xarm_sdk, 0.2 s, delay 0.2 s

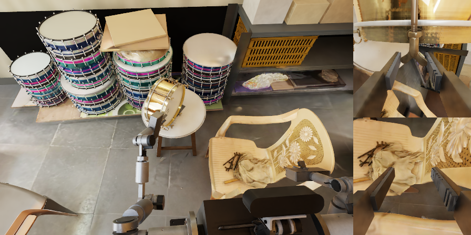R 317 -406 308, 56 -2 -83, -3 -100 0, 44. L 670 247 325, 76 -44 -48, 41 -26 87, 31. Camera -46 230 1328, 58 -4 -81, -7 -100 1
right.set_servo_cartesian([317.3, -406.4, 308.0, 179.9, -34.0, -1.6])
right.set_gripper_position(410)
left.set_servo_cartesian([669.7, 246.9, 325.3, 119.0, -0.8, 59.4])
left.set_gripper_position(285)

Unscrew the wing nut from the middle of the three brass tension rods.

right.set_servo_cartesian([317.5, -405.9, 307.9, 179.9, -34.0, -1.5])
right.set_gripper_position(409)
left.set_servo_cartesian([668.9, 246.8, 325.3, 104.6, 0.0, 59.5])
left.set_gripper_position(0)
